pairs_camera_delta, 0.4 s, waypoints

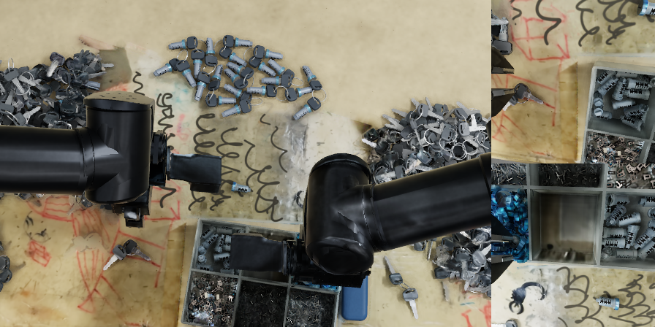R 107 134 999, 2 3 100, 8 -100 2, 15. L -176 84 1000, -10 52 85, -2 85 -52, 16. Camera 1073, 0 -27 -96

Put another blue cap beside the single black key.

R: position x=+0 y=+0 z=+8 rotation rx=+0.0 ry=+0.1 rz=+0.1 grip=-1 | L: position x=+0 y=+0 z=+0 rotation rx=+0.1 ry=+0.1 rz=+0.1 grip=-1
